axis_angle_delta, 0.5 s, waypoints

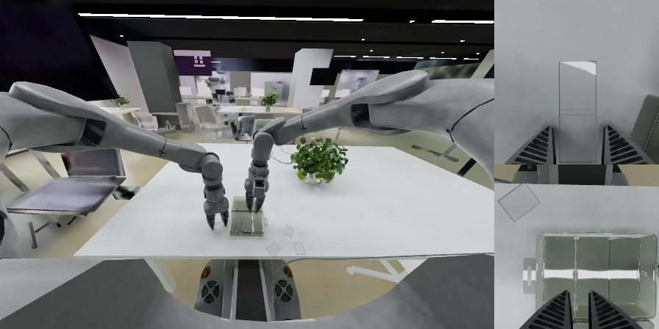R 211 -22 95, -6 6 -100, 3 100 6, 19. L 187 140 21, 1 0 -100, 31 -95 0, 50. Base. Camera -240 24 601, 87 -2 -50, -2 -100 2

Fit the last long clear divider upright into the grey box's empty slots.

right position: 0.0 0.0 0.0; gripper: 2.0
left position: 0.0 0.0 -0.4; gripper: 5.1
base: 0.0 0.0 0.0
